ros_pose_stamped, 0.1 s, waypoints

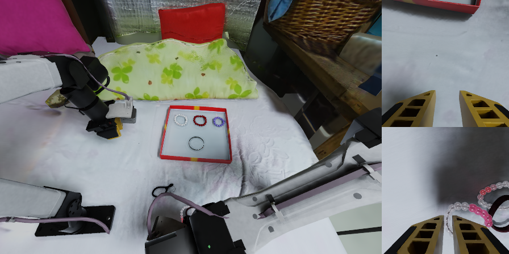R -70 -9 34, 3 14 -99, 96 -28 -1, 8. L 239 213 120, 2 -27 -96, -100 -6 0, 25. Camera -86 4 542, 62 -6 -78, -6 -100 4
right_pose: {position: {x: -0.0699, y: -0.0086, z: 0.0340}, orientation: {x: -0.797, y: -0.599, z: -0.053, w: 0.047}}
right_gripper: {position: 0.0080}
left_pose: {position: {x: 0.2393, y: 0.2130, z: 0.1201}, orientation: {x: 0.721, y: -0.680, z: 0.100, w: 0.092}}
left_gripper: {position: 0.0254}

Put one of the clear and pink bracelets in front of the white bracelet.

right_pose: {position: {x: -0.0698, y: -0.0067, z: 0.0760}, orientation: {x: -0.798, y: -0.593, z: -0.069, w: 0.081}}
right_gripper: {position: 0.0013}
left_pose: {position: {x: 0.2395, y: 0.2131, z: 0.1156}, orientation: {x: 0.722, y: -0.679, z: 0.094, w: 0.095}}
left_gripper: {position: 0.0257}
